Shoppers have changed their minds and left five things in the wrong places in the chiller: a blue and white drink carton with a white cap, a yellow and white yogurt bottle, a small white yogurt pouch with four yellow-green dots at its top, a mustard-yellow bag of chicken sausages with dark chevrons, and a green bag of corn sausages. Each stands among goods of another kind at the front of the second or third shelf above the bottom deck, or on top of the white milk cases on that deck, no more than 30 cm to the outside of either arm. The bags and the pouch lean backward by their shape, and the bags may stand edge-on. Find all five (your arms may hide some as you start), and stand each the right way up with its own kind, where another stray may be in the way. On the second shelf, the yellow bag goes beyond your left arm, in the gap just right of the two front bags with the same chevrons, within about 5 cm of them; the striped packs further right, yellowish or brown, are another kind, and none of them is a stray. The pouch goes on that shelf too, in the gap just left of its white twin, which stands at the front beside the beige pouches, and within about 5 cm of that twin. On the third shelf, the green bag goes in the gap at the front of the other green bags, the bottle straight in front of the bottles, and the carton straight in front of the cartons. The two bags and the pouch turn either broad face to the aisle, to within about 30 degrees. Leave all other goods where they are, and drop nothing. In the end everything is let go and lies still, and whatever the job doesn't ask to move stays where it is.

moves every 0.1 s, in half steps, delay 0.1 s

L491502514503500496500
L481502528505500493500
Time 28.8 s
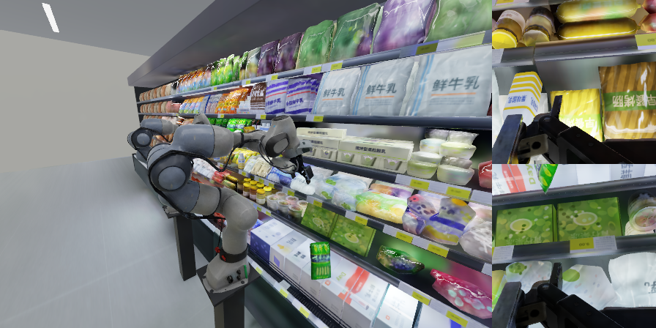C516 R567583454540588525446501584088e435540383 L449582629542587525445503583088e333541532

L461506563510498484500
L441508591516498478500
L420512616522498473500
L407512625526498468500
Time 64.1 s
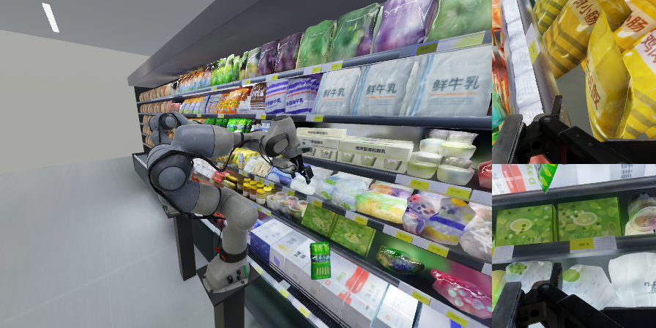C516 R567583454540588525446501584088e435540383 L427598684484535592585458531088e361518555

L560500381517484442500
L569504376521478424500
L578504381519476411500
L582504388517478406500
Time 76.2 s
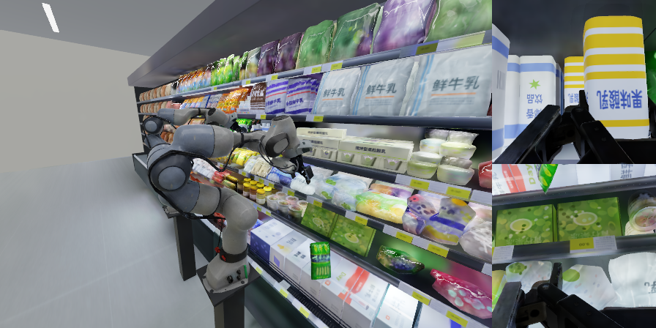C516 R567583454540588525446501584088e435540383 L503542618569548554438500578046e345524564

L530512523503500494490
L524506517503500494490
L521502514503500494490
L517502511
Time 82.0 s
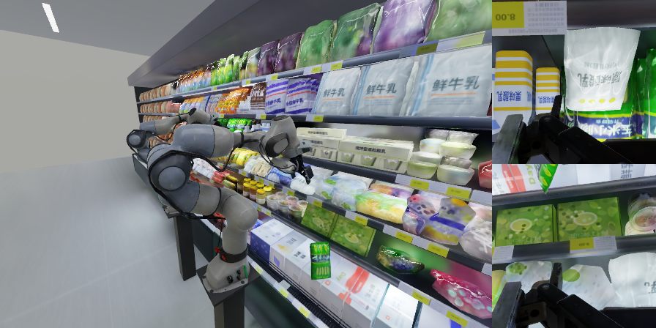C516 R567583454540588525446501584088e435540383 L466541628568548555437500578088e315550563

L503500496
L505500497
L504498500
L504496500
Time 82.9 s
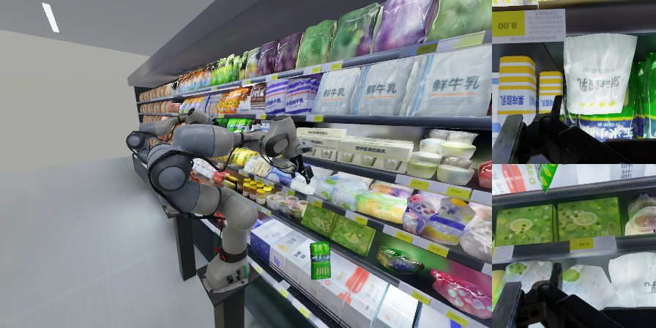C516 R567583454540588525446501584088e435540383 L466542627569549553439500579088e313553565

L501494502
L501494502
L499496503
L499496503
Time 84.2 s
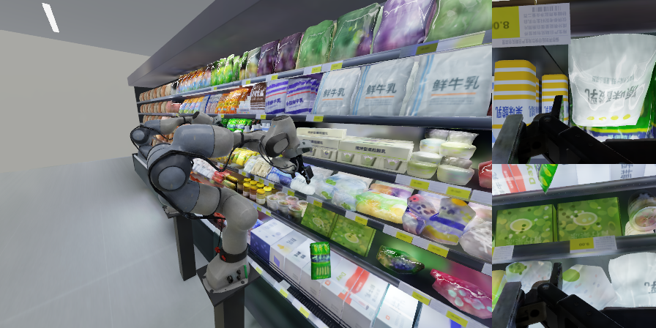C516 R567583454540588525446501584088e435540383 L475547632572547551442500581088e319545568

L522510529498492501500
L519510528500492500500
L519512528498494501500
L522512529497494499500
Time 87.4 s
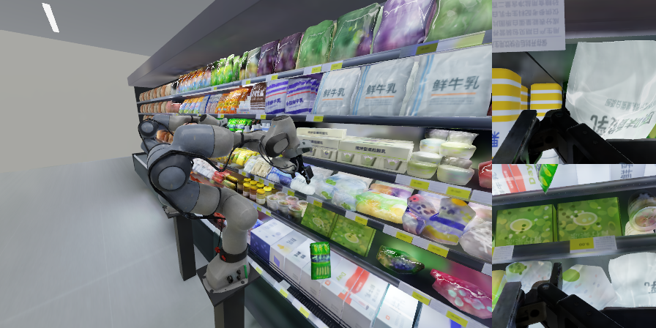C516 R567583454540588525446501584088e435540383 L484552640569548554439499579073e331533568

L497454495
L500462491
L502474490
L502486490
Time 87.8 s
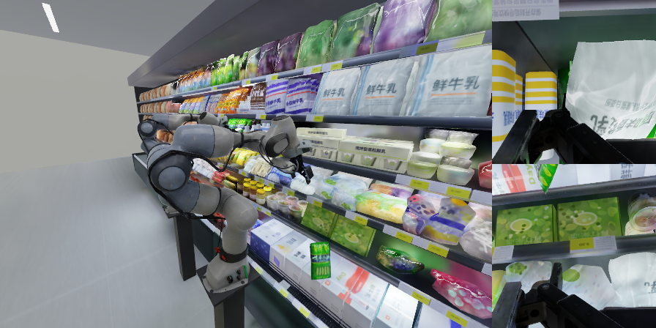C516 R567583454540588525446501584088e435540383 L483547641569547556437499578073e331533568

L502492490498506501490
L502494490498506501490
L502494490498506501490
L503494492
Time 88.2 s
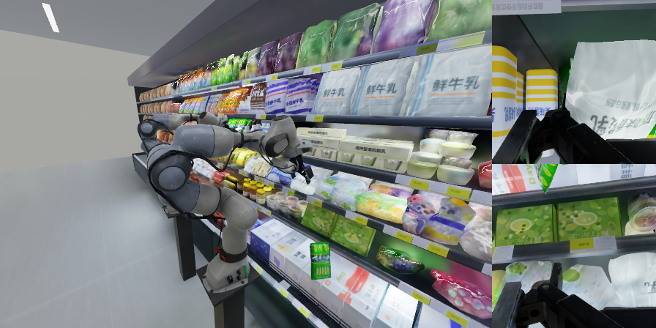C516 R567583454540588525446501584088e435540383 L483547640569547555438500578073e331533568

L500496496
hold
hold
hold
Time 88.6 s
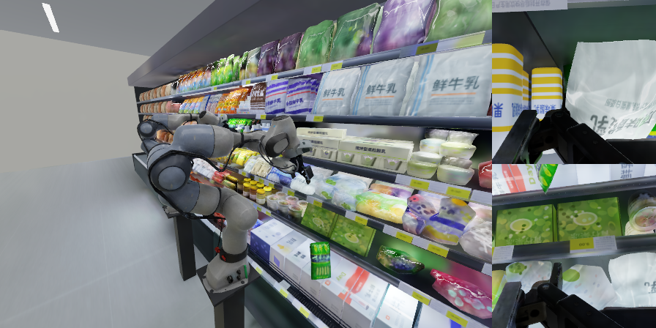C516 R567583454540588525446501584088e435540383 L483546639570547554439500579073e330534569

hold
hold
hold
hold
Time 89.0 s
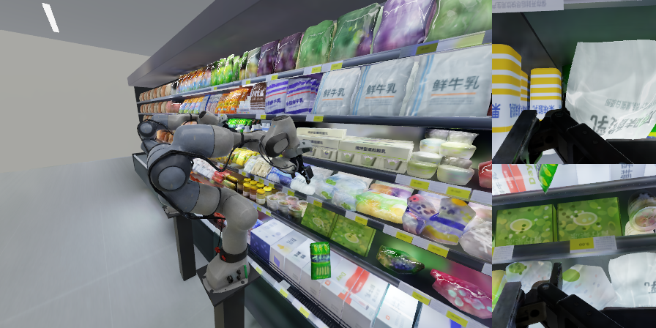C516 R567583454540588525446501584088e435540383 L483546640570548553439500579073e329534569

hold
L484500486
L465498471500498500490
L445498445497492504490
L429500420497488506490
L428508404497484508490
L432514403497482508490
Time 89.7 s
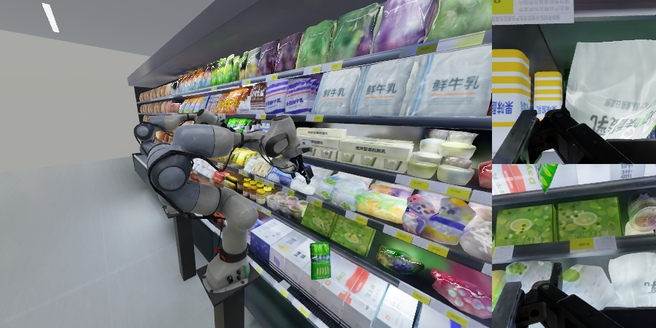C516 R567583454540588525446501584088e435540383 L476545631566551555436499577073e324540567

L442534415496482505490
L453548427495480503490
L461580434492480502490
L464606435488480504490
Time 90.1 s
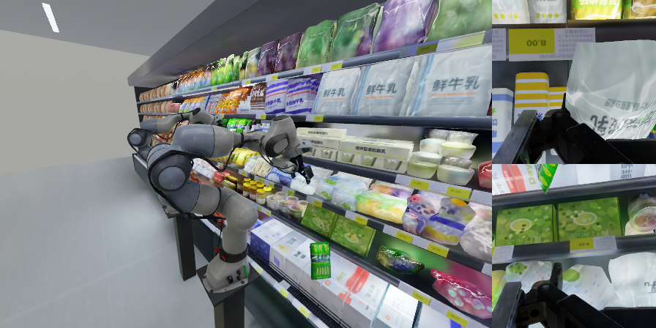C516 R567583454540588525446501584088e435540383 L469549618560556557432498573073e318547563

L464624435488482506490
L462632436485484510490
L469622444487486514490
L476612449488488515490e493512490
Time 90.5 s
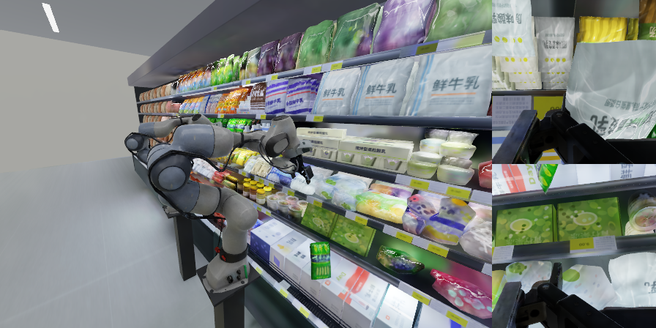C516 R567583454540588525446501584088e435540383 L465568607552564556428498570073e315551561

L493592465493490513490
L506576481496490509490
L531568507501492506490
L554564526505494504490
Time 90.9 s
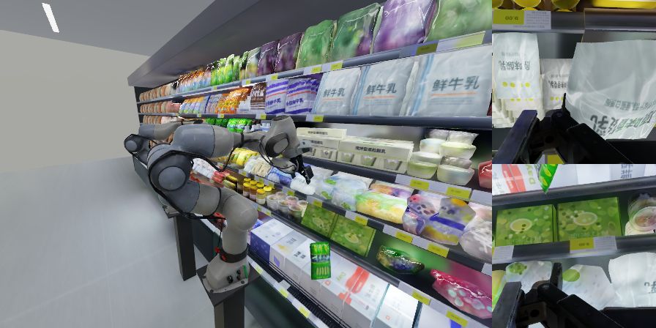C516 R567583454540588525446501584088e435540383 L464580602547570554428495569073e316549560

L590566552511496499490
L615570582517498493490
L620578593519502488490
L616588593517506485490
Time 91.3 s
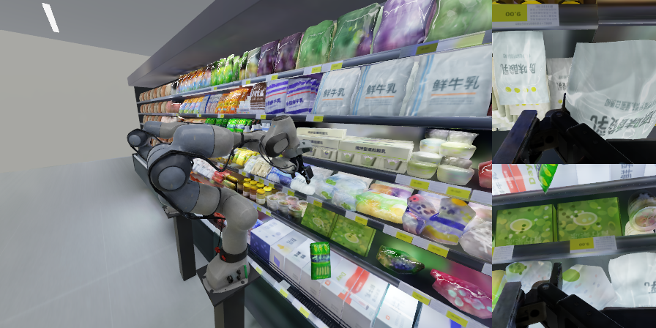C516 R567583454540588525446501584088e435540383 L475585606551564557430493571073e325540556

L594584577511508483490
L575576558505508484490
L561560543502508486490e669430482
L554546535497510486490e620444541
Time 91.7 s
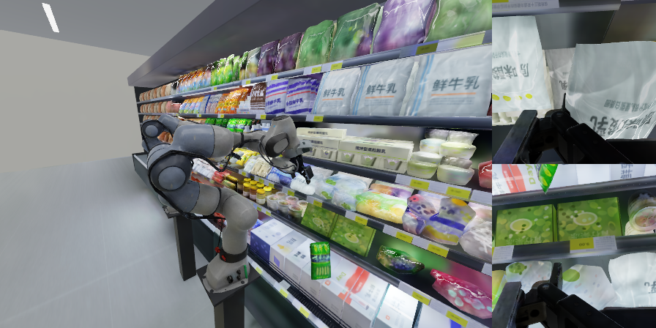C516 R567583454540588525446501584088e435540383 L488596618561552560434493574073e351524546

L554538531495510487490
L558536529493512486490
L560540532491508491490
L557548536490506494490
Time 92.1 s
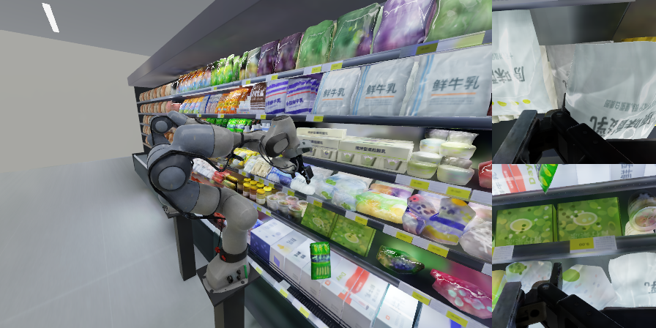C516 R567583454540588525446501584088e435540383 L493598621567547557437496578073e361519551

L546554532492504497490
L535556529493502499490
L522556520492500502490
L514556513492500502490
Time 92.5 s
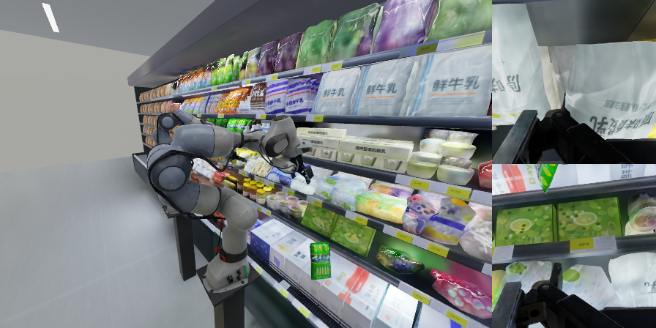C516 R567583454540588525446501584088e435540383 L500602625570545555439498579073e367516561

L506544511494500501490
L502534508494498501490
L499526507494498501490
L497524508494498501490
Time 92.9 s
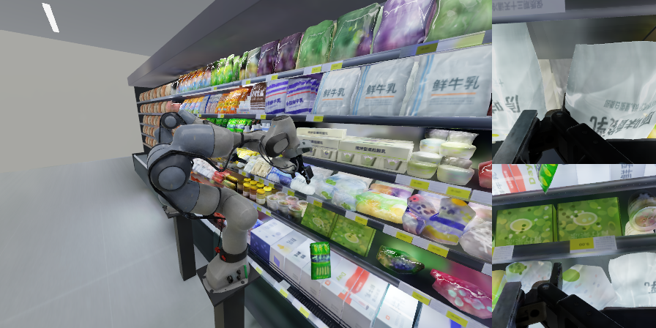C516 R567583454540588525446501584088e435540383 L501605625570546555439498579073e370515564

L497522508494498501490
L497524508494498501490
L497522508494498501490
L497518508
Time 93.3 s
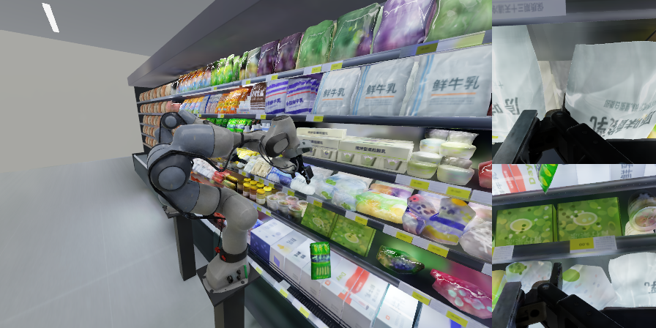C516 R567583454540588525446501584088e435540383 L501607625570547555439499579073e371515564

L498512505
L500504504
hold
L498496501
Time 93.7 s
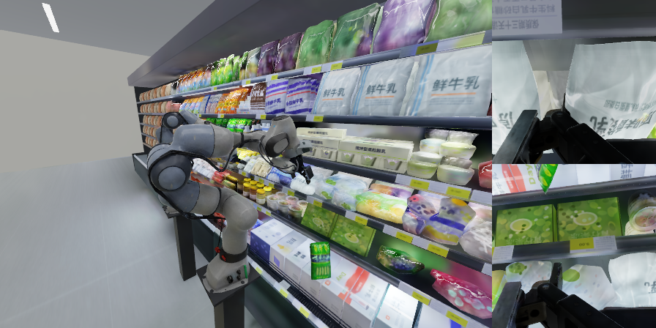C516 R567583454540588525446501584088e435540383 L501609626569548555438500578073e373515565

L496496497
L497498495
L497498495
L498496496
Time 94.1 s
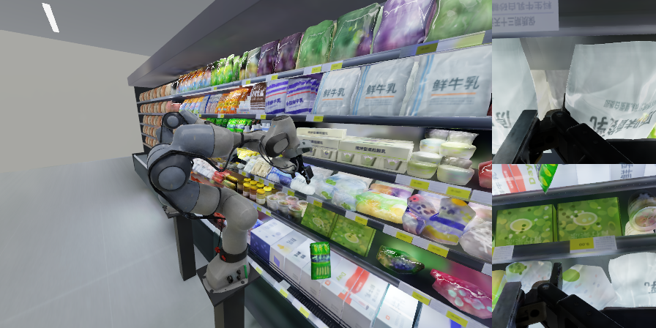C516 R567583454540588525446501584088e435540383 L501609627569548554438500579073e373515565

L498496496
L499496498
L499496498
L499498498
L500500500
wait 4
L500500500502500499515
L500498500502500499515
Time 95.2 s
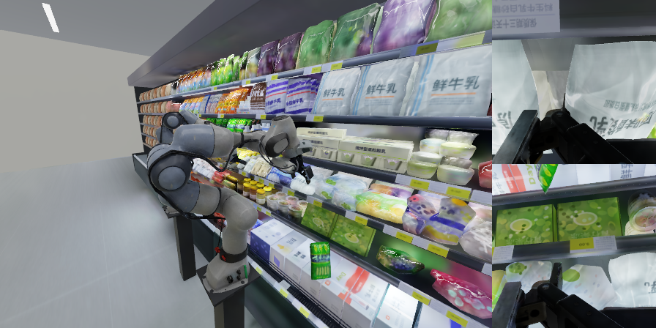C516 R567583454540588525446501584088e435540383 L501609626569548554438500579073e373515565

L500498500502500499515
L500500500500500500511
L497504499
L497506499
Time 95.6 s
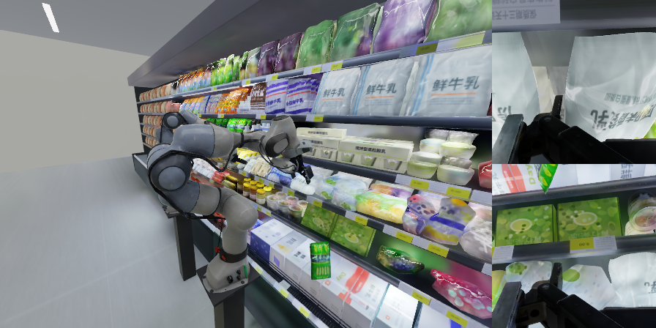C516 R567583454540588525446501584088e435540383 L502608626569547554439500579088e373515565

L497508499
L497508499
L497508499
L497508499
L497508499
L497508499
L497506499
L497506499
hold
